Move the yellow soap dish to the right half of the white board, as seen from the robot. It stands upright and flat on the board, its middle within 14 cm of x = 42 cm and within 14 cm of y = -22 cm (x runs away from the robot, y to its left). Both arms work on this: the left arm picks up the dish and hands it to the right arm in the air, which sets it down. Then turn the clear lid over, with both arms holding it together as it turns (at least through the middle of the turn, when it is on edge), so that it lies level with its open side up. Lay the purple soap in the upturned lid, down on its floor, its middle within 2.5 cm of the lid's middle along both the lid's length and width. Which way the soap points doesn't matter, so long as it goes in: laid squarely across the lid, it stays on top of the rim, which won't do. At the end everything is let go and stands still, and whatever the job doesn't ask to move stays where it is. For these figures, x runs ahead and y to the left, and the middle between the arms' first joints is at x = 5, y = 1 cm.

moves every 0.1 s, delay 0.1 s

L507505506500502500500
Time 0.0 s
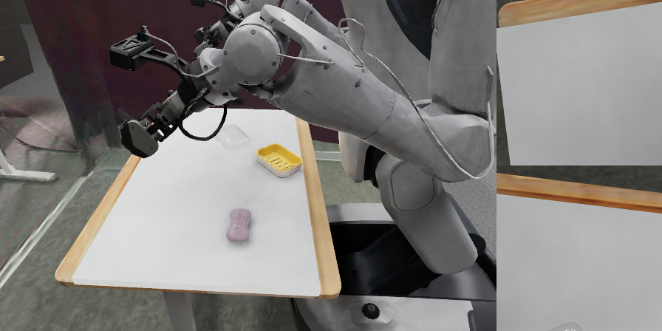C536 R456566488417555491489500599121e580565494 L454567369422561517520498598121e576560352

L513510513500505499500
L523520523501508498500
L530524529501510499500
L538532535501513497500
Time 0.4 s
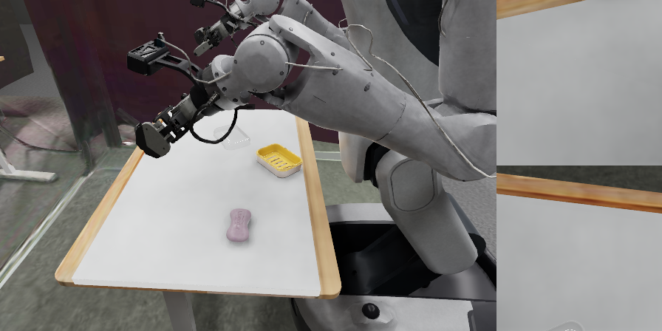C536 R456566488417555491489500599121e580565494 L460572376424560524528497596121e582559352

L542535539500514497500
L544536541501514497493
L546536541501515496493
L545536540501515496477
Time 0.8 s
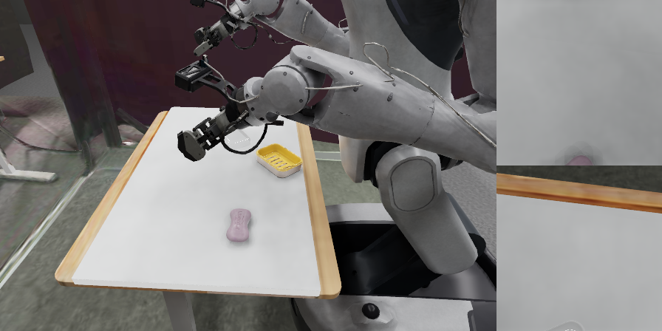C536 R456566488417555491489500599121e580565494 L476585393432562540547495588117e595555350

L544536541501515497481
L545536541500515497471
L545536540500515497480
L545535541501515497471
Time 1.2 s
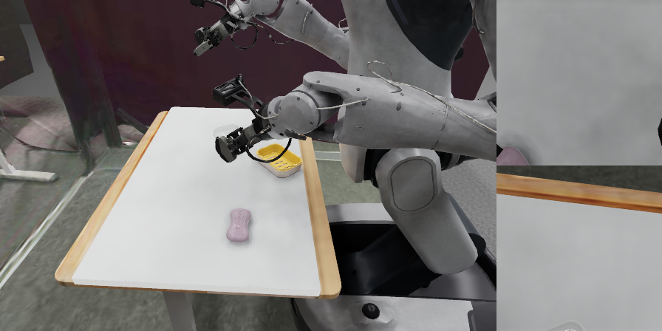C536 R456566488417555491489500599121e580565494 L493598410444563554565493576086e602552347

L545536541501515497480
L540532537501513497471
L535528532501511497480
L525519524500509499487
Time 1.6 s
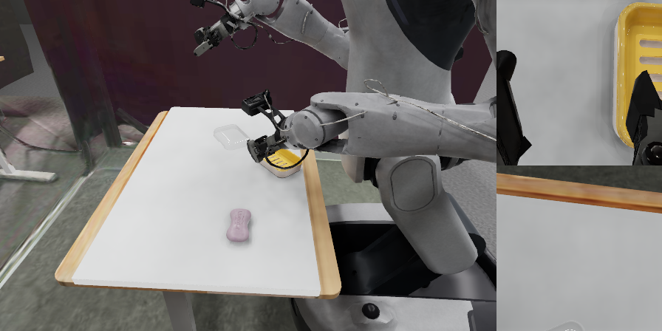C536 R456566488417555491489500599121e580565494 L510612426458564564578489562051e603551346

L519514517500507499500
L509506509500503499500
L502503502
hold
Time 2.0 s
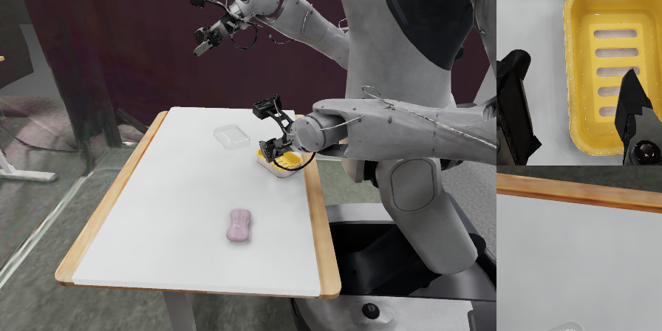C536 R456566488417555491489500599121e580565494 L516616431464565567582488556043e602552346

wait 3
L500503500
L500505501500499501500
L500506501
L501507502501499500500
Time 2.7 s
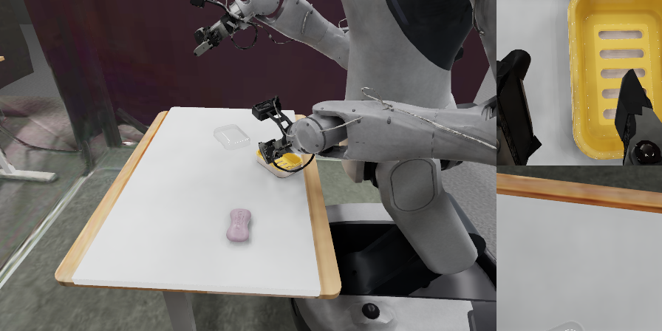C536 R456566488417555491489500599121e580565494 L516618431463564567582489556043e602552347

L500507501
L500507501500499499500
L499506501
L499506501500498500500
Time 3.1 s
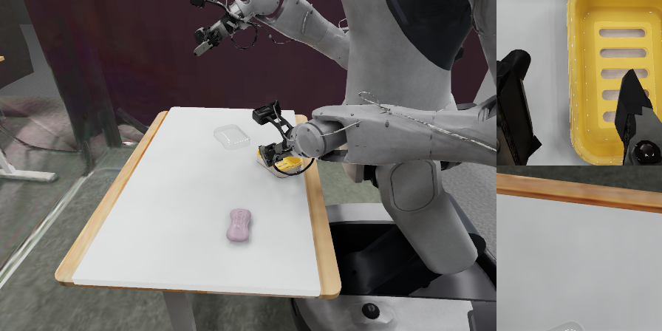C536 R456566488417555491489500599121e580565494 L516621432462564567581488557043e601552347

L499506501
L501507501
L500507501500499500500
L499507501
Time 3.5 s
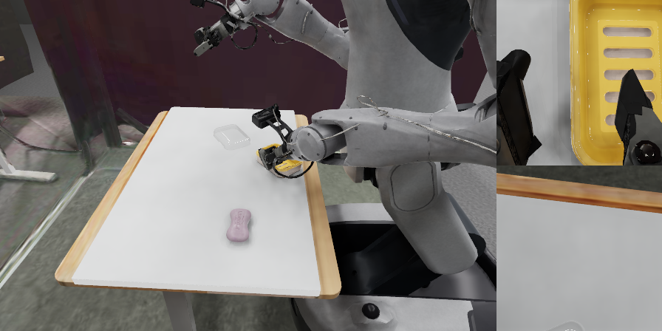C536 R456566488417555491489500599121e580565494 L515623432461564566580488559043e601553348

L500504501
L500504500
L500505500
L500506500
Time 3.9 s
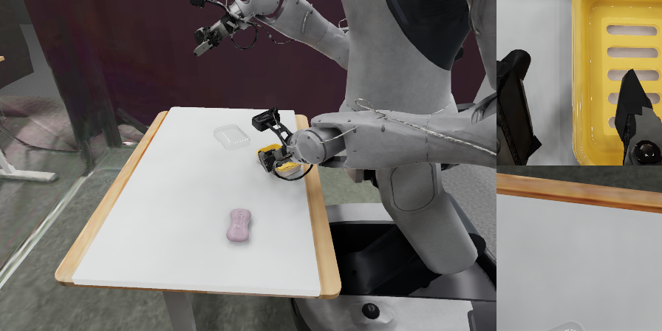C536 R456566488417555491489500599121e580565494 L515625432460564566579488560043e600553349

L500506501
L500506501
L500507500
L500507500
